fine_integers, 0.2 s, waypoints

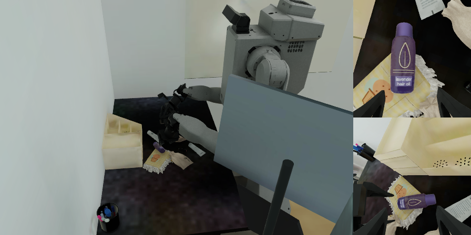R 470 -106 174, 66 61 -44, 29 -75 -60, 57. L 467 37 88, 26 -29 -92, -93 -34 -15, 61. Camera 532 1340 1154, -8 -82 -56, -100 10 0
46955,-10643,17363,-21909,-140,-10134,5651,46688,3693,8815,24322,-17568,5893,6083

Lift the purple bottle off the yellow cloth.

46952,-10656,17353,-21913,-138,-10134,5748,46858,3988,8841,24434,-17578,5912,6198
